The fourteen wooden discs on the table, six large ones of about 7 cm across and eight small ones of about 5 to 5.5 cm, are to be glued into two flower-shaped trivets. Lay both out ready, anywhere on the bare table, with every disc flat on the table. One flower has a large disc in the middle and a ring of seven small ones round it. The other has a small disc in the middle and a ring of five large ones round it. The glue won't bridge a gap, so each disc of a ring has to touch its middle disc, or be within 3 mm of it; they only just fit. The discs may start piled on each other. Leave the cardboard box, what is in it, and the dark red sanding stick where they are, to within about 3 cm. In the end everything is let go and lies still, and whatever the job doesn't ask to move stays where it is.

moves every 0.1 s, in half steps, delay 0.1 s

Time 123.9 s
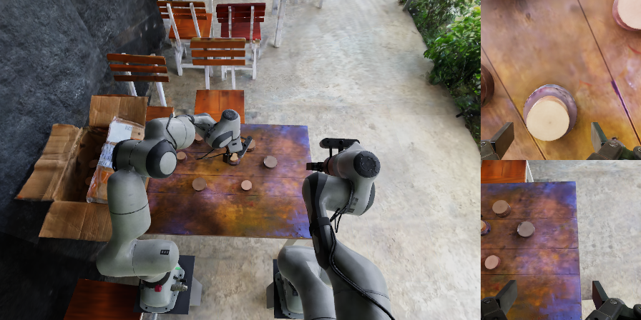C560 R583731373503589546600499496088e559680224 L494815435500600500455500411088e428686355

L513520509
L513520509
L513518509
L513518509
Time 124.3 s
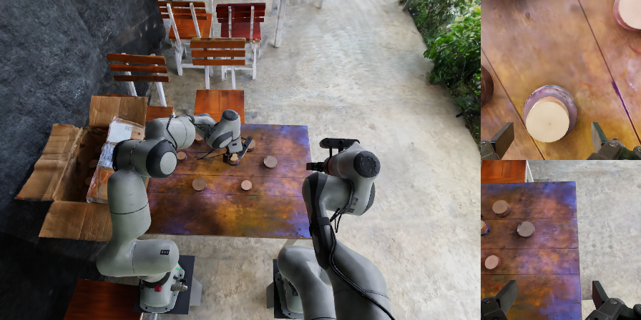C560 R583731373503589546600499496088e559680224 L494816435500600500455500411088e428686356

L510512510
L508506512
L504500511
L500498508
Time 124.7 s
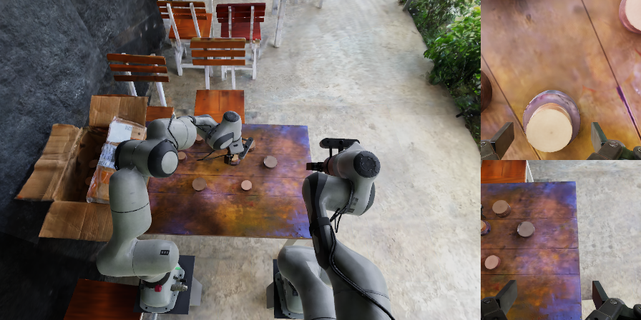C560 R583731373503589546600499496088e559680224 L495818435500600500456500410088e428688357

L500496502
L498496498
L497498495
L497498495
